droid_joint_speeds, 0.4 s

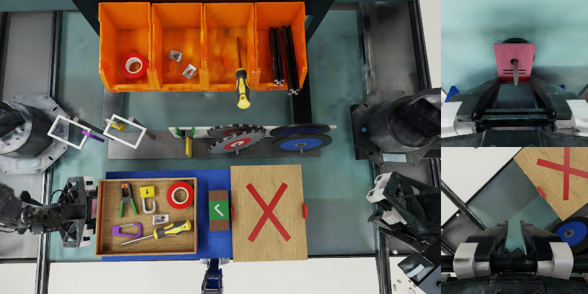R joints 49 -25 28 -1 72 0, -209 -285 241, -20 17 -96, 66 76 0, 20. L joints -56 -1 55 34 29 94, -190 275 18, 0 -31 -95, 100 2 0, 43. Camera -147 -6 682, 16 -2 -99, -2 -100 2

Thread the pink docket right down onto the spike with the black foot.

[0.00, 0.00, 0.00, 0.00, 0.00, 0.00, 0.68, 0.01, -0.01, 0.01, 0.00, -0.01, 0.03, 0.11]
